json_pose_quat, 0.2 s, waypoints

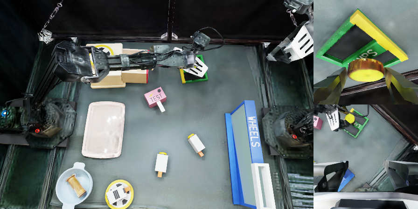R 168 -302 304, 31 29 -90, 70 -72 0, 64. L 262 -94 55, 46 -30 -83, 57 82 2, 53. Camera -201 28 784, 36 2 -93, 4 -100 -1
{"right": {"position": [0.168, -0.302, 0.304], "rotation": [0.081, -0.905, -0.366, -0.203], "gripper": 0.064}, "left": {"position": [0.262, -0.094, 0.055], "rotation": [0.277, 0.289, 0.913, -0.076], "gripper": 0.053}}

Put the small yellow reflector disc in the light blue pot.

{"right": {"position": [0.172, -0.292, 0.298], "rotation": [0.085, -0.898, -0.381, -0.202], "gripper": 0.057}, "left": {"position": [0.224, -0.096, 0.092], "rotation": [0.276, 0.310, 0.905, -0.095], "gripper": 0.012}}
